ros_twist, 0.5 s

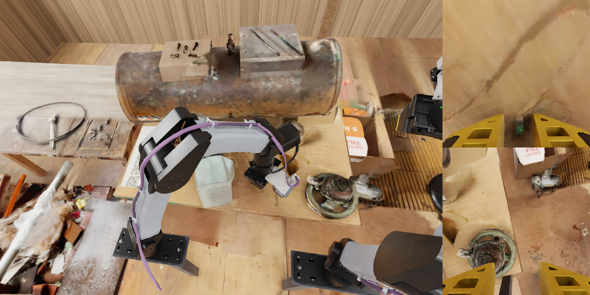R 254 -350 297, 43 -10 -90, -20 -98 1, 29. L 235 -56 13, -3 -5 -100, -84 54 0, 17. Camera -90 -20 694, 54 14 -83, 14 -99 -7

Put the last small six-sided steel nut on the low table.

right_twist: {linear: {x: 0.000, y: 0.000, z: 0.000}, angular: {x: 0.00, y: 0.00, z: 0.00}}
right_gripper: {position: 0.029}
left_twist: {linear: {x: 0.001, y: -0.003, z: 0.000}, angular: {x: -0.01, y: 0.00, z: -0.01}}
left_gripper: {position: 0.012}
